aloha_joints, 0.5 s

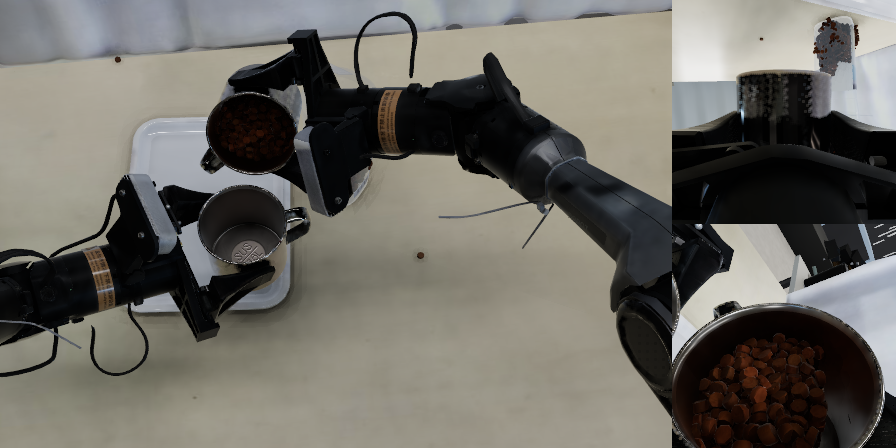R joints 20 117 -84 -90 -44 3, 451 32 221, 35 86 -37, 52 15 84, 79. L joints -9 112 -48 72 -58 -29, 366 55 146, 36 -88 -31, 93 36 5, 79. Camera 6 -8 836, 47 -4 -88, -9 -100 -1
[-0.163, 1.955, -0.845, 1.264, -1.019, -0.504, 0.79, 0.349, 2.048, -1.465, -1.565, -0.767, 0.057, 0.79]

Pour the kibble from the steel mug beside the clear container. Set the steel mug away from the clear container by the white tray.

[-0.161, 1.970, -0.845, 1.275, -1.035, -0.563, 0.39, 0.363, 2.078, -1.503, -1.568, -0.738, 0.026, 0.38]
